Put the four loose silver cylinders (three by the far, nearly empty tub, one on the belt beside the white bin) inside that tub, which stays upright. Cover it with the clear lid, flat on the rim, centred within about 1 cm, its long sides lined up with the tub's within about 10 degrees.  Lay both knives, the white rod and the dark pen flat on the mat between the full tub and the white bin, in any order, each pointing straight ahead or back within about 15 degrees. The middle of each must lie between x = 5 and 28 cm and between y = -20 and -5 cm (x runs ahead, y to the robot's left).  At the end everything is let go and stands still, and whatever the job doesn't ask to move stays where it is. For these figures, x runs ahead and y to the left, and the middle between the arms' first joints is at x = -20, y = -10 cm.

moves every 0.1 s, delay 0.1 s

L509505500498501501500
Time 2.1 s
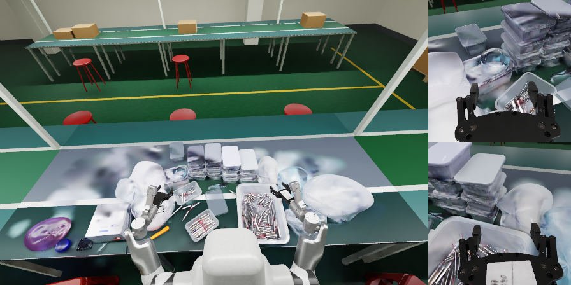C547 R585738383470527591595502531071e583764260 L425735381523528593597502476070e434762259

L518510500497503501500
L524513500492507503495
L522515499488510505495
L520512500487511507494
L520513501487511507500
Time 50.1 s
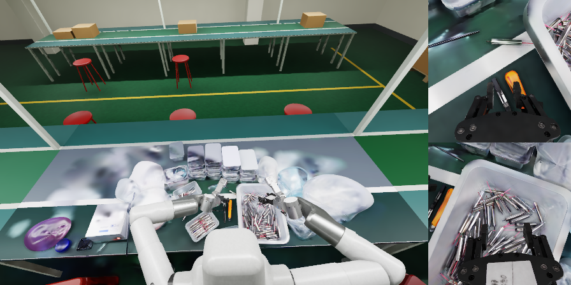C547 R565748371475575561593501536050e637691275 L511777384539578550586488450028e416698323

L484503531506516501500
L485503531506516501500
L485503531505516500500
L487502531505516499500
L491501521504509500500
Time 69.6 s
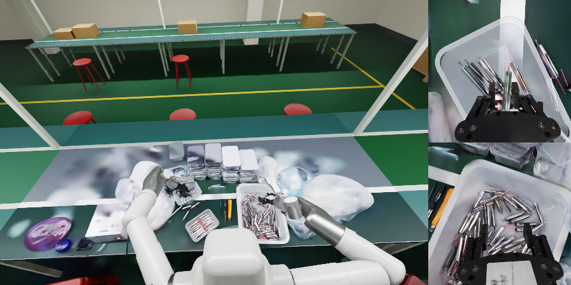C547 R565748371475575561593501536050e637691275 L450783397548587504508500400023e413694322

L498466501
L498477502
L499491501e500491500
Le501495500
hold
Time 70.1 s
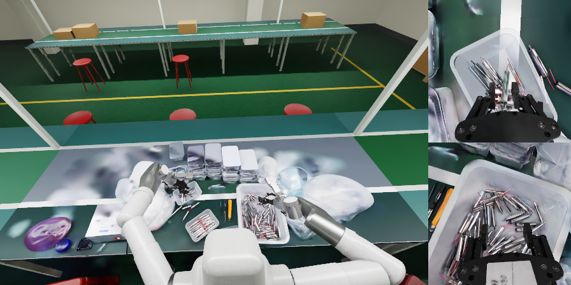C547 R565748371475575561593501536050e637691275 L450774397549587504508500400023e411689320

hold
hold
hold
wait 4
L499499491500498501500
L498498482500496502500
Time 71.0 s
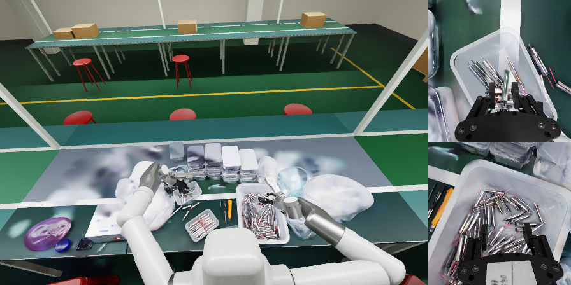C547 R565748371475575561593501536050e637691275 L449774397548587504508500400023e411688320

L495497477499490503500
L495498478499485505500
L497498477499483505500
L498498477499483505500
L497499477498483505500
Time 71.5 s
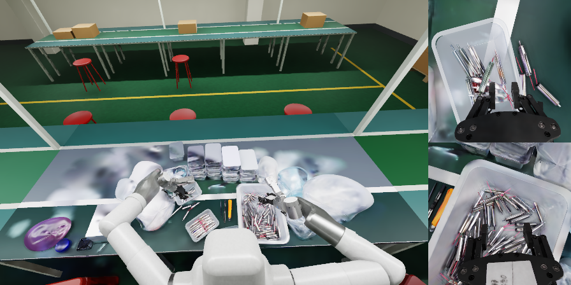C547 R565748371475575561593501536050e637691275 L449773387539591514532501405023e400681309

L498499478497483505500e483503480
L498499478497483504500e485506482
L500499478498483503500
L498501477497483504500
L499501478496483504500
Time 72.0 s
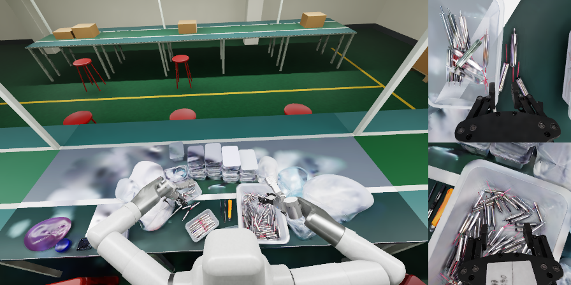C547 R565748371475575561593501536050e637691275 L447773377526595519558501418023e394682301

L499503479496483504500
L499505479496483504500
L499507480495484503500e500499499
L499509484496487503500e502493502
L497507490498490503500
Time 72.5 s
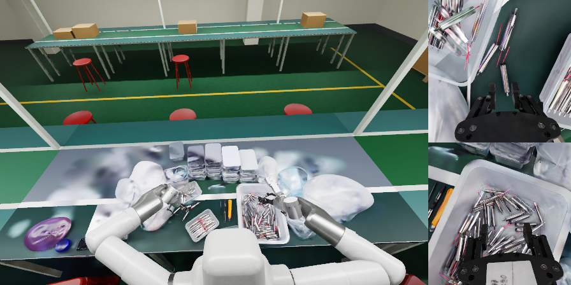C547 R565748371475575561593501536050e637691275 L448775367514597518580499441023e392684298

L499507494498494502500
L499507497499496501500
L500507499499497500500
L500508498499497500500e505492505
L499508498499497501500e506491506
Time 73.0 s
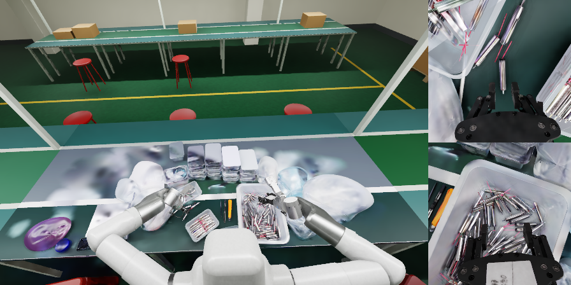C547 R565748371475575561593501536050e637691275 L447779364509598516587500451023e393683299

L498506499499497502500
L499505500
L499503500
L499502500
hold
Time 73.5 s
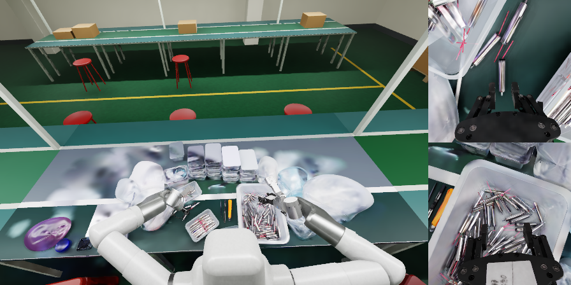C547 R565748371475575561593501536050e637691275 L447781363507599515588500453023e394681301

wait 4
L499510500
L500520500
L500525498499501500500
L500523498
L500518498
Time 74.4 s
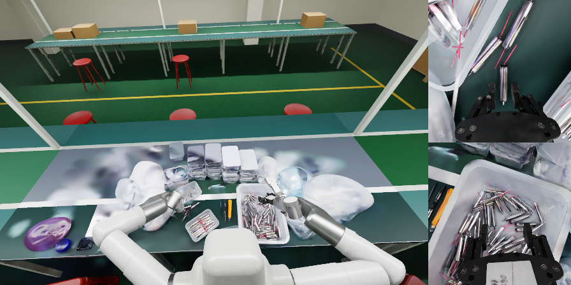C547 R565748371475575561593501536050e637691275 L447788364507599516588501453023e395684303

L501514499
L501508499500501500489
L500505499500501500489
L500502499500500500480
L500501499499500500486
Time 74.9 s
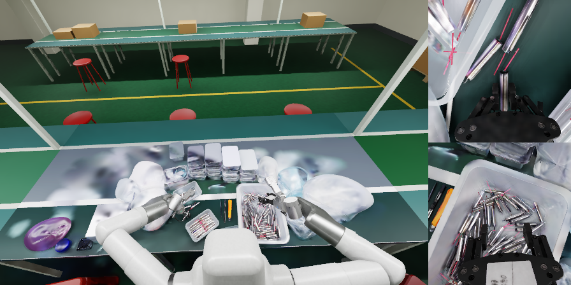C547 R565748371475575561593501536050e637691275 L447793364508599515588501452012e396686305

L500500499499500500491e498504498
L500500499500500500491e498505498
L500501499500500499491
L499489500
L499478499
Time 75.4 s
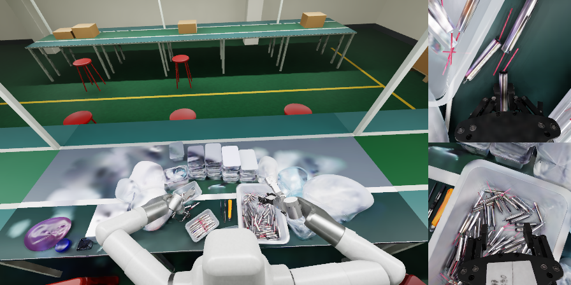C547 R565748371475575561593501536050e637691275 L447793364508599515588500452010e396687305

L500463502
L501454503
L501468504
L500487504
hold
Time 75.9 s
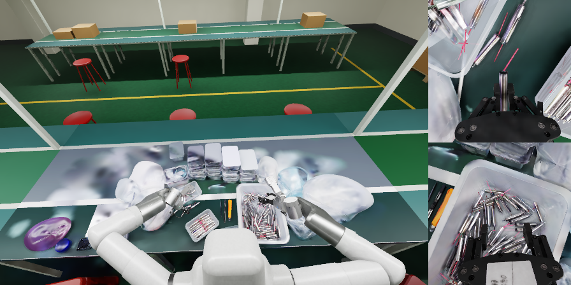C547 R565748371475575561593501536050e637691275 L447779364508599515588500452010e394681301

hold
hold
L499496512500499500491
L499494524500497500491
L499494534500495501491
L499496537500495501491e521490523
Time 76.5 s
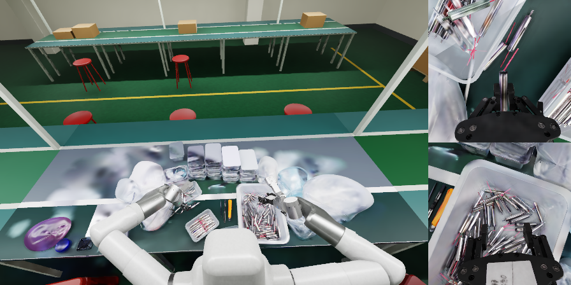C547 R565748371475575561593501536050e637691275 L446777370508599515589500455010e396681304

L499496538501494500491e523490523
L497498539501494501491
L497501539500494501491
L499504532500495500491
L499513526500496500491
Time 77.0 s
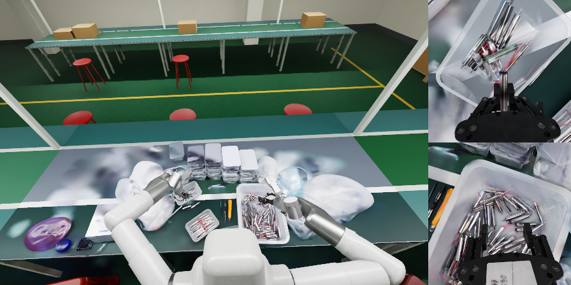C547 R565748371475575561593501536050e637691275 L445776388506599516593500464010e406679314

L499521522500496500491e521510518
L501523513e516509513
L500521504
L500513500499500500514
L500505499499500500514
